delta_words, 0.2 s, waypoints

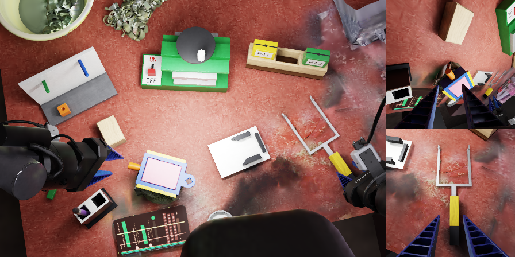R 345 1069 159, -31 81 49, 83 -1 55, 42. L -170 1016 161, 45 87 18, 57 -44 70, 43. Camera 1120, 0 97 23, 100 0 0

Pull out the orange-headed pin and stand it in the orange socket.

R left 43 up 6 near 5 tipaway 2 ccw 5 tipleft 2 open 17 L right 9 down 10 near 5 tipnear 5 ccw 11 tipright 2 close 1
